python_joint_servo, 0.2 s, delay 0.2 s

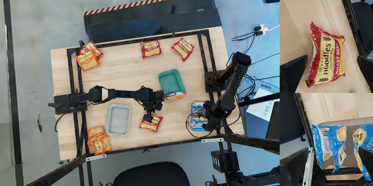R joints 59 74 60 -57 5 76, -231 -302 164, -23 24 -94, 91 -28 -30, 79. L joints -6 129 100 -45 39 7, -166 -11 80, -65 -14 -75, -73 38 56, 79. Camera -209 74 1448, 15 -2 -99, -15 -99 0
right.servo_j([1.025, 1.291, 1.046, -0.990, 0.088, 1.334])
right.gripper.move(0.079)
left.servo_j([-0.103, 2.247, 1.744, -0.778, 0.677, 0.126])
left.gripper.move(0.079)

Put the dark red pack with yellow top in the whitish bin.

right.gripper.move(0.080)
left.servo_j([-0.107, 2.278, 1.733, -0.735, 0.678, 0.130])
left.gripper.move(0.080)
